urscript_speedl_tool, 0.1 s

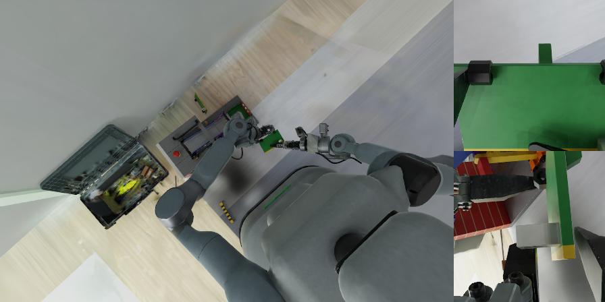R 221 1120 92, -86 52 2, 52 85 4, 25. L 192 1123 137, 53 85 4, 73 -48 48, 86. Camera 1283, 0 100 6, 100 0 0

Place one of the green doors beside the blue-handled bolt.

speedl(in_tool([0.001, 0.002, 0.017, 0.00, 0.00, 0.00]), a=5) # right
rq_move(189) # right
speedl(in_tool([0.000, 0.000, 0.000, 0.00, 0.00, 0.00]), a=5) # left
rq_move(143) # left
